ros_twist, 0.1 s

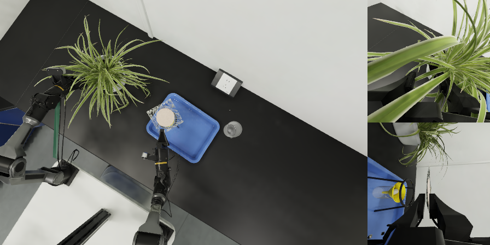R 446 -53 190, 82 57 -7, 5 5 100, 2. L 461 420 175, 70 17 -70, 42 -89 20, 44. Camera 441 -170 1126, 10 6 -99, 52 -85 0

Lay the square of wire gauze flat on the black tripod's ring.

right_twist: {linear: {x: -0.002, y: -0.003, z: 0.000}, angular: {x: -0.03, y: -0.01, z: 0.00}}
right_gripper: {position: 0.000}
left_twist: {linear: {x: 0.000, y: 0.000, z: 0.000}, angular: {x: 0.00, y: 0.00, z: 0.00}}
left_gripper: {position: 0.045}
